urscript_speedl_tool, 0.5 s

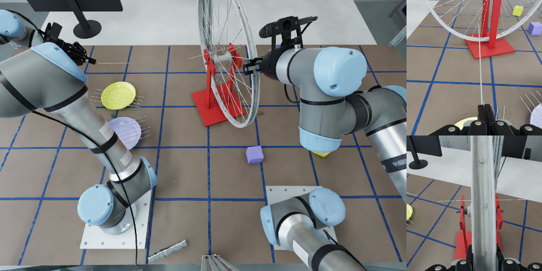R 142 451 472, -26 64 72, 94 0 34, 24. L -486 679 717, 82 57 3, 4 -1 -100, 4. Camera 942, 0 89 46, 100 0 0

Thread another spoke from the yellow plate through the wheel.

speedl(in_tool([0.000, 0.000, 0.000, 0.00, 0.00, 0.00]), a=5) # right
rq_move(254) # right
speedl(in_tool([0.201, 0.195, 0.082, 0.30, 0.03, -0.19]), a=5) # left
rq_move(255) # left
